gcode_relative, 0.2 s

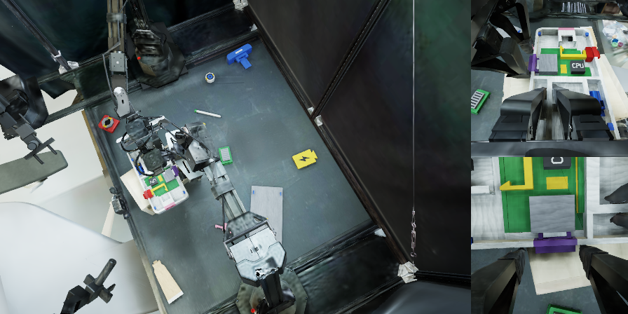R -86 -11 160, -40 -3 -92, -4 100 -1, 46. L -126 43 163, 5 -82 -58, -100 -6 0, 7. Camera -40 -298 1037, 13 27 -95, 90 -44 0

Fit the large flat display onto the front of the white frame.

T1 G91 G1 X6.0 Y-0.6 Z3.0 A0.0 B0.0 C0.0 S46.4
T2 G91 G1 X0.2 Y0.3 Z0.0 A-0.1 B0.0 C0.1 S0.0
